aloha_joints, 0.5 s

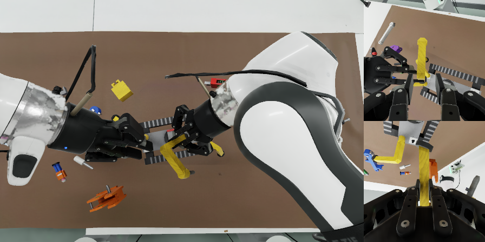R joints 13 12 13 -98 44 101 73, 463 16 264, -38 61 -70, -86 -52 1, 17. L joints -31 -5 8 -106 -43 95 145, 447 83 351, -27 -65 -71, -47 73 -49, 34. Camera 462 0 748, 11 0 -99, 0 -100 0
[-0.535, -0.095, 0.141, -1.854, -0.756, 1.666, 2.537, 0.39, 0.221, 0.216, 0.229, -1.710, 0.773, 1.756, 1.279, 0.19]

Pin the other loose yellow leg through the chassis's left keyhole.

[-0.546, -0.060, 0.128, -1.846, -0.764, 1.688, 2.552, 0.39, 0.221, 0.216, 0.229, -1.710, 0.773, 1.753, 1.279, 0.00]
